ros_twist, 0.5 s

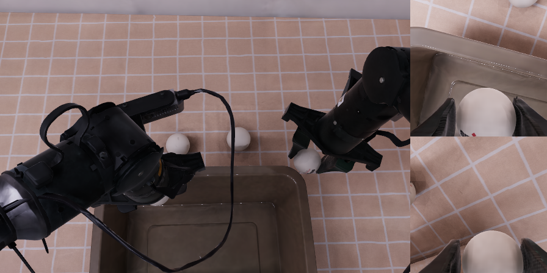R 328 -158 94, -7 24 -97, -44 -88 -19, 39. L 262 66 131, 13 -5 -99, 34 -94 9, 39. Camera 91 -8 709, 40 1 -92, 3 -100 0

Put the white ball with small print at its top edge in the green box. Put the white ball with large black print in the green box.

right_twist: {linear: {x: 0.000, y: 0.000, z: 0.000}, angular: {x: 0.00, y: 0.00, z: 0.00}}
right_gripper: {position: 0.034}
left_twist: {linear: {x: -0.041, y: -0.031, z: -0.117}, angular: {x: -0.06, y: 0.02, z: 0.32}}
left_gripper: {position: 0.033}
